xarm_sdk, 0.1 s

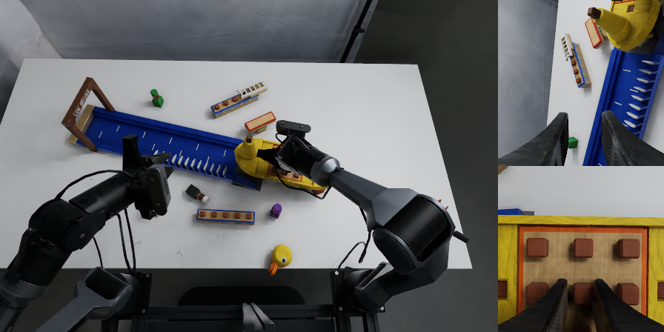R 324 -124 89, 33 -8 -94, -23 -97 0, 19. L 231 156 289, 68 -43 -59, -68 -7 -73, 25. Camera -6 2 851, 38 -2 -92, -1 -100 2
right.set_servo_cartesian([323.7, -124.0, 88.7, 180.0, -19.8, -13.4])
right.set_gripper_position(160)
left.set_servo_cartesian([231.4, 155.8, 288.7, -129.0, -20.0, -106.9])
left.set_gripper_position(209)

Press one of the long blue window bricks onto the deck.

right.set_servo_cartesian([316.0, -125.5, 106.2, 179.6, -19.3, -13.6])
right.set_gripper_position(155)
left.set_servo_cartesian([236.7, 178.3, 314.1, -122.1, -21.2, -104.5])
left.set_gripper_position(207)
